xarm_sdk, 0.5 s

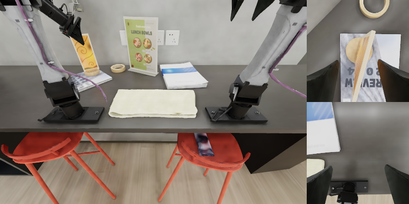R 274 -368 312, 49 -1 -87, 1 -100 2, 87. L 366 407 203, 50 -46 -74, -67 -74 1, 64. Camera -328 2 343, 77 1 -64, 1 -100 0
right.set_servo_cartesian([273.9, -368.1, 312.3, 179.0, -29.6, 1.0])
right.set_gripper_position(850)
left.set_servo_cartesian([366.4, 407.2, 202.5, 179.2, -42.6, -41.7])
left.set_gripper_position(623)

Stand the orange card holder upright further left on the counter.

left.set_servo_cartesian([363.5, 405.2, 203.6, 179.4, -42.3, -41.4])
left.set_gripper_position(612)
